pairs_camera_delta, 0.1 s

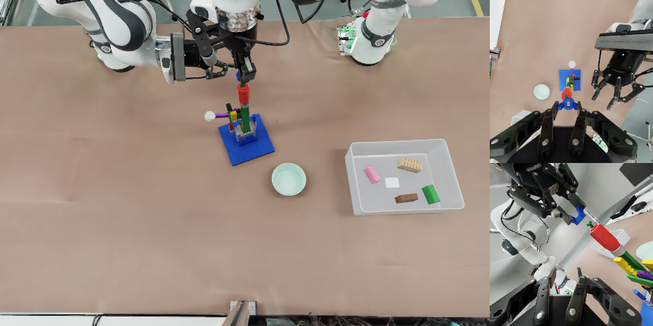R -21 -307 838, 100 6 -2, -5 89 46, 46. L -7 -231 730, 4 31 95, -36 -88 31, 41. Camera 1022, -4 -35 -94

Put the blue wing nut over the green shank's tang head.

R: position x=-8 y=-6 z=-2 rotation rx=+0.2 ry=+1.1 rz=+1.6 grip=-1 | L: position x=-1 y=+5 z=-6 rotation rx=-2.0 ry=+0.8 rz=+0.9 grip=-40
